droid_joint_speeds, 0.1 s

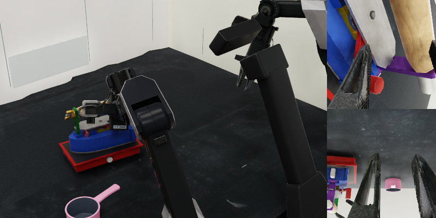R joints 14 89 -105 74 19 106, 318 -216 178, 4 44 -90, -100 7 -1, 31. L joints -25 88 -67 -17 17 -68, 482 170 167, 84 -20 -50, 40 -38 84, 53. Camera -491 881 843, 64 -60 -49, -68 -73 0

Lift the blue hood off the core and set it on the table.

[0.00, 0.00, 0.00, 0.00, 0.00, 0.00, 0.67, 0.14, 0.01, -0.05, -0.02, -0.25, -0.62, 0.42]
